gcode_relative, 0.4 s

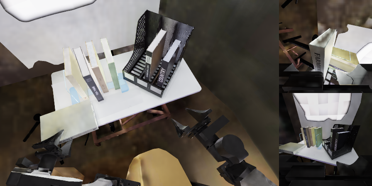R 304 40 166, 70 71 -8, 72 -70 0, 74. L 151 515 52, 89 24 -40, 34 26 90, 74. Camera 93 168 744, 44 8 -90, 19 -98 0

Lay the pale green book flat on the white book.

T2 G91 G1 X-33.3 Y-24.6 Z24.8 A4.6 B1.4 C-1.3 S74.0
